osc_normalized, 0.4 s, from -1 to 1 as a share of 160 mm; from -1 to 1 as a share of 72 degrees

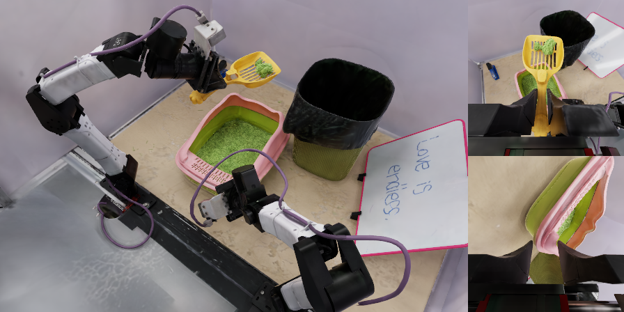R 185 -9 95, 29 65 -70, 28 64 72, 52. L 253 111 392, 86 -33 -39, -36 -93 0, 22. Camera -272 -337 938, 50 39 -78, 61 -79 0

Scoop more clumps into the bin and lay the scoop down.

[0.000, 0.000, 0.000, 0.000, 0.000, 0.000, -0.02, 0.004, 0.002, -0.004, 0.002, 0.002, 0.003, 1.00]
